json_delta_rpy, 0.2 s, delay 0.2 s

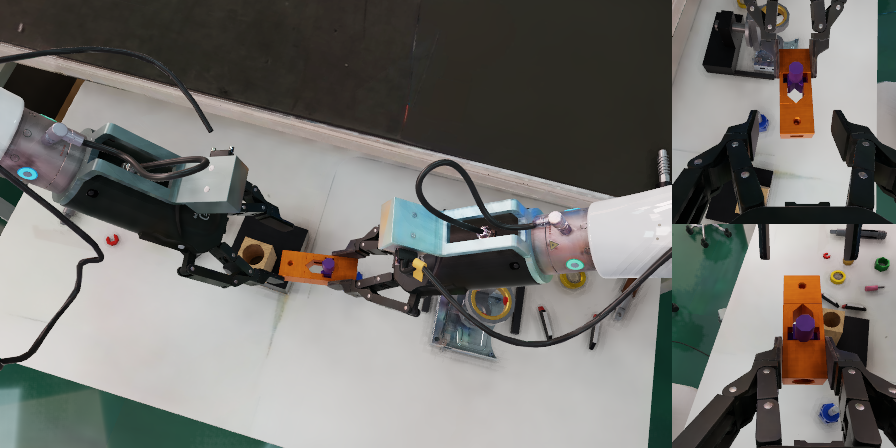R 404 33 307, -8 77 -63, 100 9 -2, 32. L 402 106 341, 4 -69 -72, -100 -8 2, 59. Camera 232 5 931, 34 7 -94, 20 -98 0

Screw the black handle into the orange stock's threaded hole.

{"right": {"grip": 0.00}, "left": {"position": {"x": 0.4, "y": -4.7, "z": -3.5}, "rotation": {"roll": 0.1, "pitch": 0.1, "yaw": 0.4}, "grip": 0.55}}
